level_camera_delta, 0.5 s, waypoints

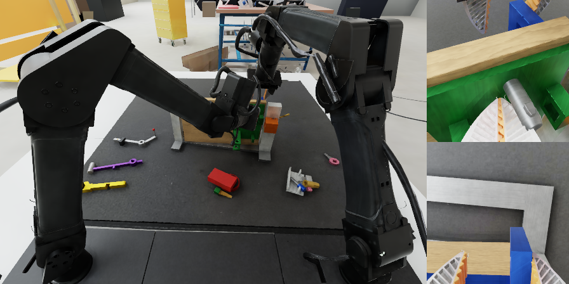R 154 303 593, -1 97 26, 100 3 -8, 40. L 108 321 523, 41 41 81, 89 1 -45, 0. Camera 487, 0 65 76, 100 0 0

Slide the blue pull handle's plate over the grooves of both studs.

R507504497498501498501 L500500500500500500500
